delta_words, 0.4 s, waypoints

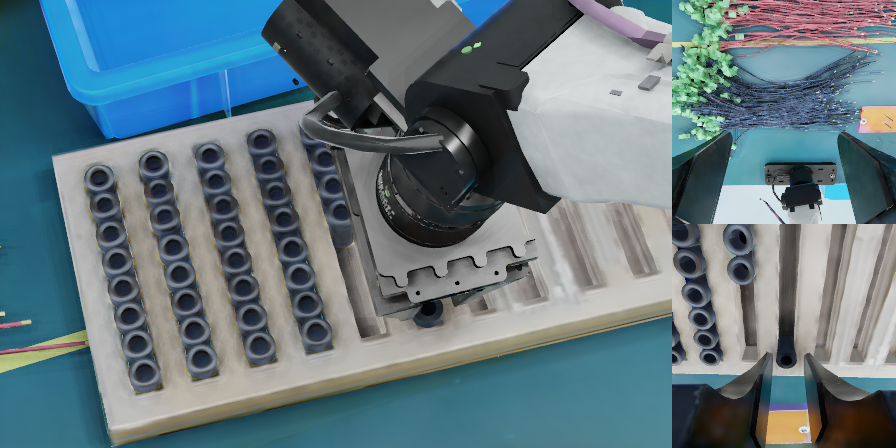R 55 776 395, -8 94 32, 96 -1 27, 26. L -414 504 213, -15 87 48, 95 0 31, 87. Camera 821, 1 87 49, 100 -1 0

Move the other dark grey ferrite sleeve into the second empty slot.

R left 25 up 35 away 33 tipaway 4 cw 1 tipleft 4 close 1 L right 0
